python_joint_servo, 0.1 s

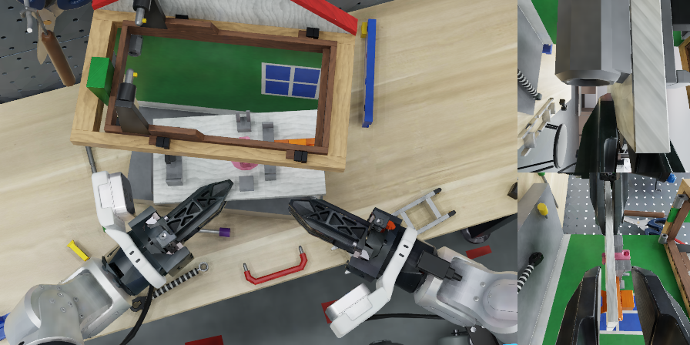R joints -34 -44 74 5 -47 13 -41, 245 -15 131, 66 75 -3, 1 3 100, 22. L joints -38 27 -10 47 -72 56 -55, 283 53 126, 44 -90 2, 1 3 100, 7. Camera 116 59 791, 26 -6 -96, -24 -97 0
right.servo_j([-0.593, -0.760, 1.289, 0.088, -0.829, 0.235, -0.720])
right.gripper.move(0.022)
left.servo_j([-0.665, 0.471, -0.167, 0.828, -1.250, 0.981, -0.968])
left.gripper.move(0.007)

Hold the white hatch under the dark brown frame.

right.servo_j([-0.627, -0.711, 1.285, 0.122, -0.820, 0.240, -0.673])
right.gripper.move(0.020)
left.gripper.move(0.000)
